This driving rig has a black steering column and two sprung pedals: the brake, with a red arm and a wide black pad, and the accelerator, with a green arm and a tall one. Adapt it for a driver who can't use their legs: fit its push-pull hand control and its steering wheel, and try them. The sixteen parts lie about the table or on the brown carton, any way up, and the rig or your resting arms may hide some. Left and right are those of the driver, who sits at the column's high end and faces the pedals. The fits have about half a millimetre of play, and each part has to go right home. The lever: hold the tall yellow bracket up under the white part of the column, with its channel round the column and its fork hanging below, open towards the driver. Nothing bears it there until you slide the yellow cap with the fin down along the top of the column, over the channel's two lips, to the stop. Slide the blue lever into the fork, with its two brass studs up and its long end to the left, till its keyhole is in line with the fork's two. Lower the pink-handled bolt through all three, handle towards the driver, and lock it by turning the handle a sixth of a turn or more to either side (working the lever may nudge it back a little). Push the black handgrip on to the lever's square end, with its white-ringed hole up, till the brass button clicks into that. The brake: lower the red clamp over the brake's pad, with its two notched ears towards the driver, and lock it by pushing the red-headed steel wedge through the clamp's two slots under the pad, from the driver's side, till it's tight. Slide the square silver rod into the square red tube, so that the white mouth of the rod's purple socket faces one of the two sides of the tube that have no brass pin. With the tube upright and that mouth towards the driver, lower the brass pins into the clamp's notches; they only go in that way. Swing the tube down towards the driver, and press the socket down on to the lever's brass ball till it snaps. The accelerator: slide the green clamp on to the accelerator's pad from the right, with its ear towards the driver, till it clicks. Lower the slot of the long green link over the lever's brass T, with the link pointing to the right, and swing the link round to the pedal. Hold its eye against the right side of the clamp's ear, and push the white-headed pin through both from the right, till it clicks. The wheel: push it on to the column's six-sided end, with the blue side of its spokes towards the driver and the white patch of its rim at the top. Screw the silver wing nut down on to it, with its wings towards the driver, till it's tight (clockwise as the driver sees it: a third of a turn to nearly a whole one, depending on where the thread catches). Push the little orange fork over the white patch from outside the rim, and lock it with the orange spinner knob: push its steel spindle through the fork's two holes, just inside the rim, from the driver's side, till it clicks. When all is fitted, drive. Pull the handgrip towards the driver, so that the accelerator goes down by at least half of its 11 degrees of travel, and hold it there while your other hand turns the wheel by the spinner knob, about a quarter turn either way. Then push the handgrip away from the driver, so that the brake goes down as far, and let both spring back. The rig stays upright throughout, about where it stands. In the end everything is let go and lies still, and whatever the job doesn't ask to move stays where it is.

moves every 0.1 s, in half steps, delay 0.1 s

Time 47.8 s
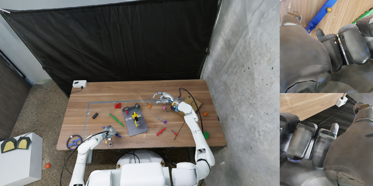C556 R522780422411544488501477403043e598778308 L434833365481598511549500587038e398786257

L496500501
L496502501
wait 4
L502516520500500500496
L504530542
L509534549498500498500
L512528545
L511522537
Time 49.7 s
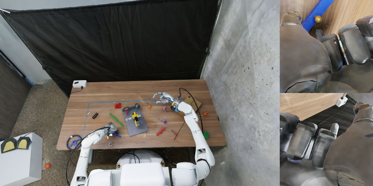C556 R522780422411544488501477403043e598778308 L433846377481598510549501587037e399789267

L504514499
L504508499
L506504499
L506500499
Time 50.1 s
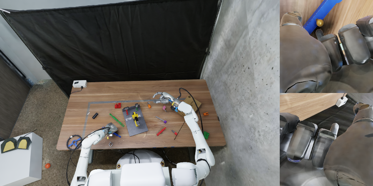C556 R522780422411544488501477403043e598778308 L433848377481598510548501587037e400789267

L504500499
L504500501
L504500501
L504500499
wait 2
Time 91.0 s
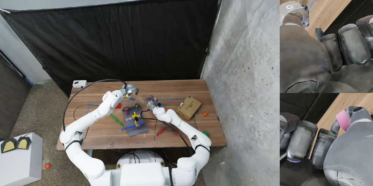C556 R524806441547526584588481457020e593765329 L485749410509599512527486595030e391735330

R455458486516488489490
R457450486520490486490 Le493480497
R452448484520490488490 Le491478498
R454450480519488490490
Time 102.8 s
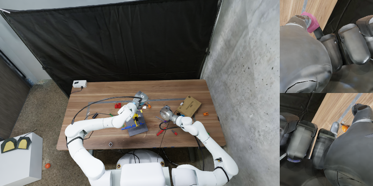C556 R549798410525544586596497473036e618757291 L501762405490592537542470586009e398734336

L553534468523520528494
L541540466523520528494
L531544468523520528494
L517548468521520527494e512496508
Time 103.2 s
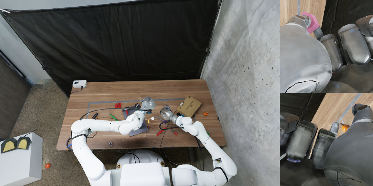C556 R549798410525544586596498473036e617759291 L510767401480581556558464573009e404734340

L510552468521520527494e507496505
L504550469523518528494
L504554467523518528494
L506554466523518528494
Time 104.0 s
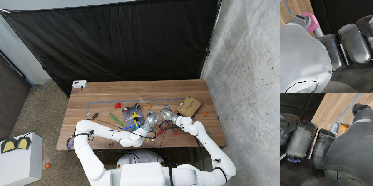C556 R549798410525544586596497473036e617761290 L513782391475545586586469542009e406738341

L464572468522516529494
L451576468522516529494e456536461
L450576469521516527494e453538454
L459562477509508517494
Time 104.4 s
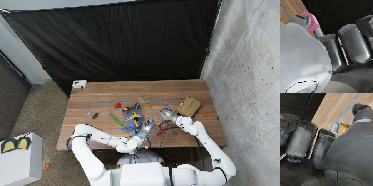C556 R549798410525544586596497473036e617761290 L507792386480523595594479525009e401742336

L458558479507506517494
L458548481515510518494
L451558478513508518494
L465544486504504511494
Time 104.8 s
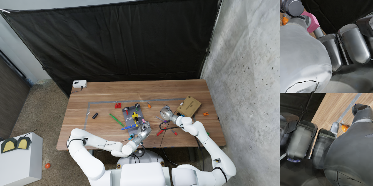C556 R549798410525544586596497473036e616761290 L500800382485511598598487517009e395745330

L474534489504504509494
L478526490508504509494
L474532489506504509494e484510479
L477528488504504509494e484510479
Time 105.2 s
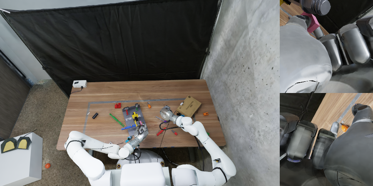C556 R549798410525544586596497473036e616761290 L495806380488505599599492513009e392746327

L480524491503502508494
L484520493
L486518492503502504494
L486516492503502506494
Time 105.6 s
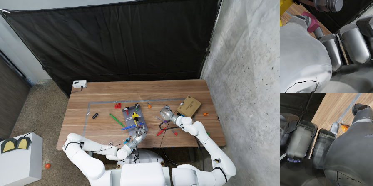C556 R549798410525544586596497473036e616761290 L492809379489501599599496511009e390747324

L486518492503502506494
L489514494
L493512495
L497506496
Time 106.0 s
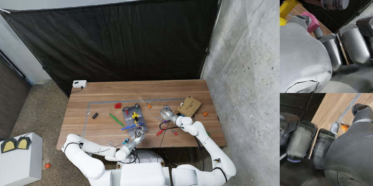C556 R549798410525544586596497473036e616761290 L490811378491499600600498509009e389748323

L500504498
L500504498
L500504498
L500504498
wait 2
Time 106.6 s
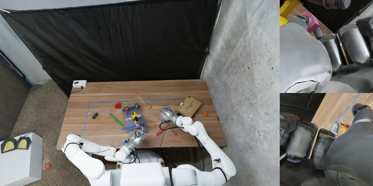C556 R549798410525544586596497473036e616761290 L490811378490499600600499510009e389748323

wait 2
L497500507
L494502513
L493500518
L491498520
L493496520500498500494
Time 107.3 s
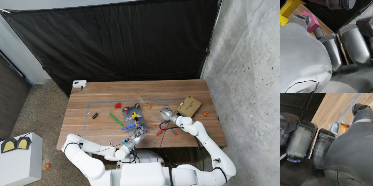C556 R549798410525544586596497473036e616761290 L489812379491500600600499509009e389747323

L493496520
L497496517
L496496511
L497496507
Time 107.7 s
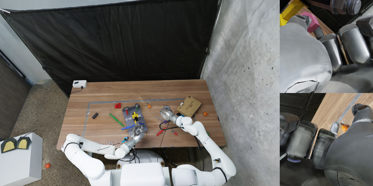C556 R549798410525544586596497473036e616761290 L488812382490500600600499510009e389747323

L499496504
L499496504
L499496504
L499496504
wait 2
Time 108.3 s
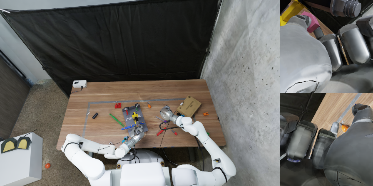C556 R549798410525544586596497473036e616761290 L488812382490500600600499510009e389746323

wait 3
L500500500498498500494
L500502500
L502502500
L502506498
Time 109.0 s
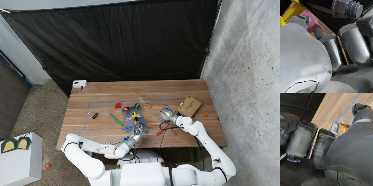C556 R549798410525544586596497473036e616761290 L488812383489500599599499511009e389746323

L502508498
L502510498
L500510500
L500512500
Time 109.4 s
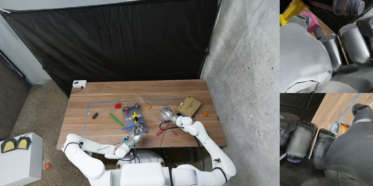C556 R549798410525544586596497473036e616761290 L488813383489500599599499511009e389747323

L500514500
L500516500
L500516500
L500516498
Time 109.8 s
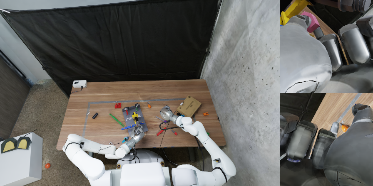C556 R549798410525544586596497473036e616761290 L488815383489500599599499511009e390749324

L500516498
L500516500
L500516500
L500516500
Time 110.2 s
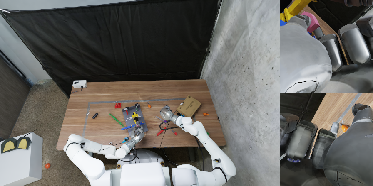C556 R549798410525544586596497473036e616761290 L488817383489500599599498511009e391750324

L498520498
L500500500500500500495
L500500500
hold
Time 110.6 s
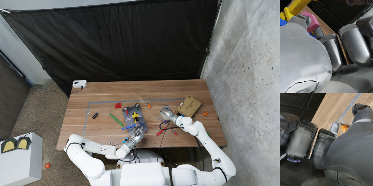C556 R549798410525544586596497473036e616761290 L489818383489500599599498511009e391751324

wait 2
L500506500
L500510500
L498514500500498500495
L498518500498496502495
L498516500
L498514498
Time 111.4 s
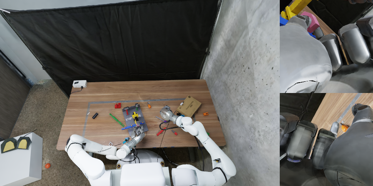C556 R549798410525544586596497473036e616761290 L489819383488499599599497512009e392752324

L498512498
L498512498
L498510498
L498510498
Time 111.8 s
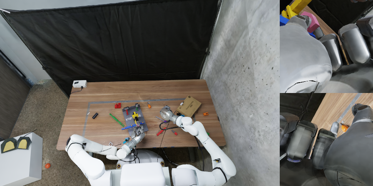C556 R549798410525544586596497473036e616761290 L489819383488499599599498512009e393753324

L498508498
L498508498
L498506498
L498504498
hold
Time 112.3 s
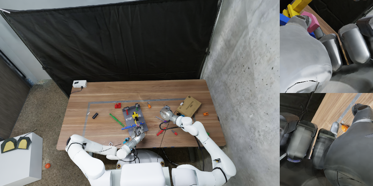C556 R549798410525544586596497473036e616761290 L489820383488500599599498512009e393753324

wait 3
L500502500500500500540
L500502500500500500540
L493494497492500501532
L487484496486502501509
L483472497484502501500
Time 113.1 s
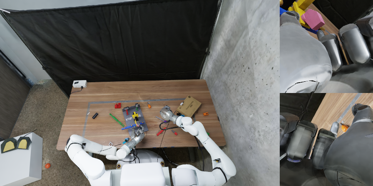C556 R549798410525544586596497473036e616761290 L487822382488505599599500512046e391751324

L482472499484500501500
L483474497492500499500
L481480497
L479490494
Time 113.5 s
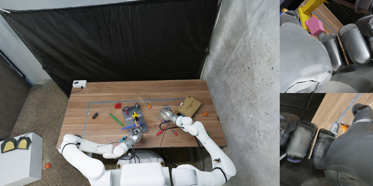C556 R549798410525544586596497473036e616761290 L483819381488514598599503512047e386744321

L480492491
L481492495
L479492498
L488490502
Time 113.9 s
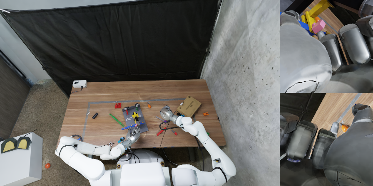C556 R549798410525544586596497473036e616761290 L479819379488514598599503512047e383742317

L489492506
L491490508
L487492508
L488492510
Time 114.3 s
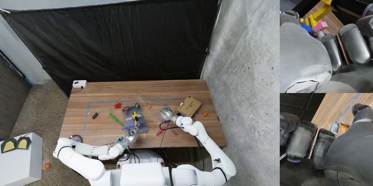C556 R549798410525544586596497473037e616761290 L476819379488515598599502512047e381741315

L488492512
L488490514
L492490512
L498492509
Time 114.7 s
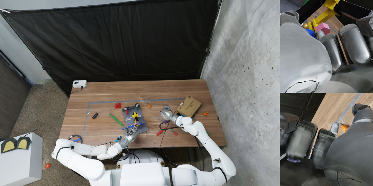C556 R549798410525544586596497473037e616761290 L474819381488514598599502512047e380740314

L501494506
L501494506
L503492504
L503492504
L503494504
L502494502
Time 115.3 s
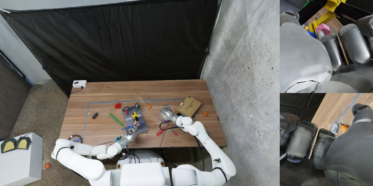C556 R549798410525544586596497473037e616761290 L473819381488514598599502512047e380739313

L502496502
hold
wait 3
L502500491
L505500485
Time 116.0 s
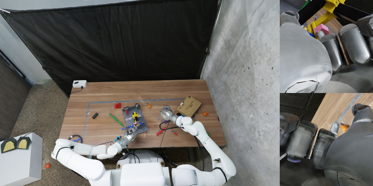C556 R549798410525544586596497473037e616761290 L473818382488513598599502512047e380739313

L505502473
L504504469
L502506475
L500504480
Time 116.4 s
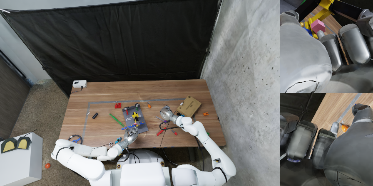C556 R549798410525544586596497473037e616761290 L475817378488513598599501512047e380740313

L499504482
L498504480
L498504480
L500504480
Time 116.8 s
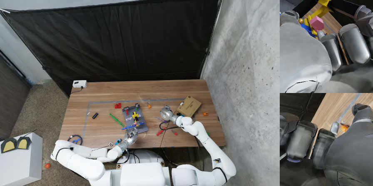C556 R549798410525544586596497473037e616761290 L475817375488513598599501512047e379740312

L501504482
L498504488
L497504494
L497504496
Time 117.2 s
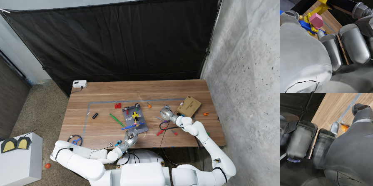C556 R549798410525544586596497473037e616761290 L475816373488513598599501512047e379740311

L499504496
L499504496
L499504496
L500504498
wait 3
L481494508496490489500
L462488517493478475500
L451486523495474470500
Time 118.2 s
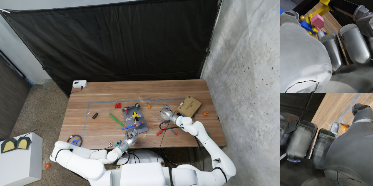C556 R549798410525544586596497473037e616761290 L473816373485516597599496516047e378741310

L451486523495474470500
L451486523493472471500
L454486525493472471500
L454488525495474470500
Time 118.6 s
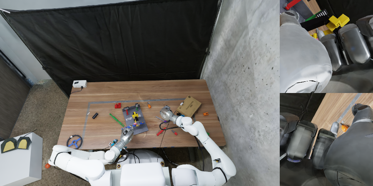C556 R549798410525544586596497473037e616761290 L464813377471526592591478535047e377743305

L453490523494474469500
L451494523495474470500
L453494523495474470500
L453494523495474470500
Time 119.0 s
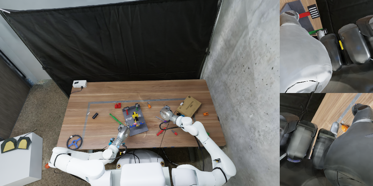C556 R549798410525544586596497473037e616761290 L455811382462537585577462551047e376745303

L453494523495474470500
L453496523495474470500
L456500524495474470500
L458504524494474469500
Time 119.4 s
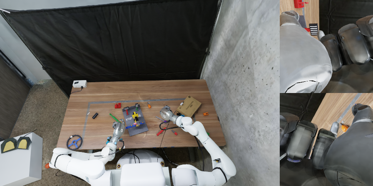C556 R549798410525544586596497473037e616761290 L446811386456550575556450566047e377746303

L458504524494474469500
L458504524495474470500
L458504524495476470500
L458504524497476470500e497516482
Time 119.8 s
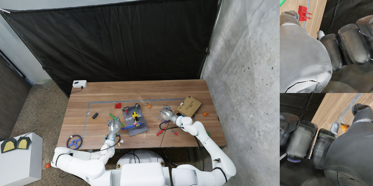C556 R549798410525544586596497473037e616761290 L437813390455563563531445577047e378748304

L458500524497474470500e496518476
L457502522496472468500
L457502522496474468500
L460498524497476470500
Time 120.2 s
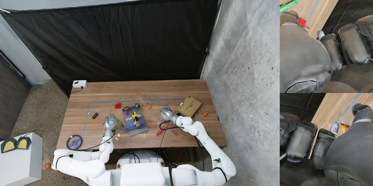C556 R549798410525544586596497473037e616761290 L428815394459575552505445583047e377750301

L458496524497474470500
L458500524497474470500
L456502524496474468500
L456506524496474468500
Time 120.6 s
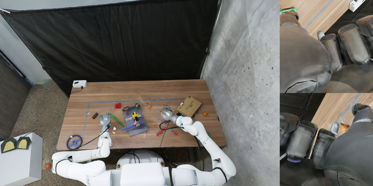C556 R549798410525544586596497473037e616761290 L419818398468585541479451584047e377752298

L456504526499474470500
L456508526497474472500
L452512527497474472500e504526479
L450512529497472472500e508532478
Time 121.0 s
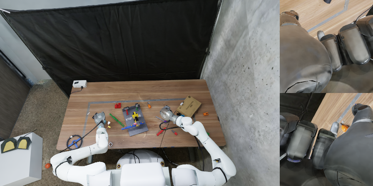C556 R549798410525544586596497473037e616761290 L411821402480592532454462580047e377754295

L447520524497472470500
L449526524494472469500
L446524526495472470500
L450520525497474474500
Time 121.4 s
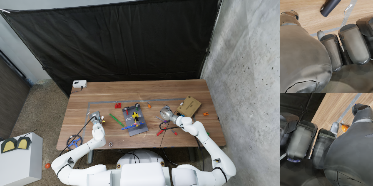C556 R549798410525544586596497473037e616761290 L403827407495597525434478572047e378759292

L455518522498478478500
L464516517497482482500
L477508510498490490500
L483506509501492492500
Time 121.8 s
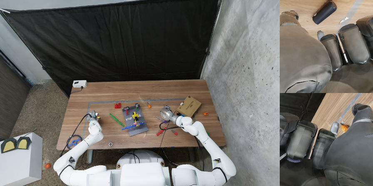C556 R549798410525544586596497473037e616761290 L396831410506597523423490562047e380763293

L485508509498490490500
L481508508498490490500
L483504509499492492500
L483504509499492492500
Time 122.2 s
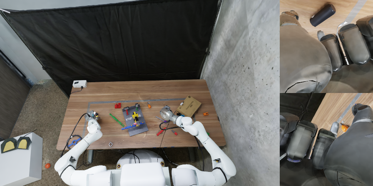C556 R549798410525544586596497473037e616761290 L393833411510597522419495558047e381764293

L485508507499492492500
L483504509501492492500
L489502506501494494500
L492500503
